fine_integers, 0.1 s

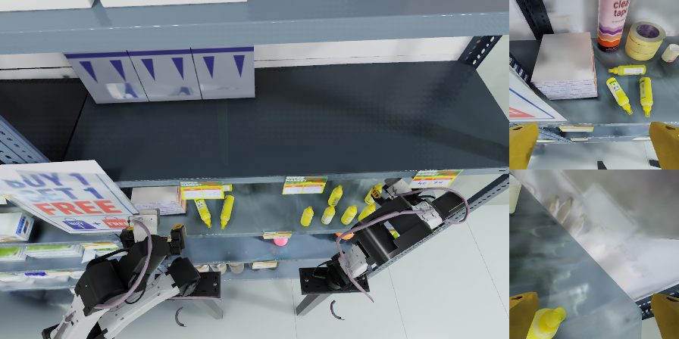R 270 -420 159, 92 30 -24, 38 -69 61, 94. L 109 269 230, 84 -2 -54, -2 -100 1, 94. Camera -183 16 984, 52 -1 -85, -4 -100 -1
27028,-42019,15945,20263,11006,17838,9400,10906,26904,22988,27397,-257,14970,9400

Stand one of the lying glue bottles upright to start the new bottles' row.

28811,-38960,16823,19513,11972,18434,8560,10906,26904,22989,27396,-256,14971,9400
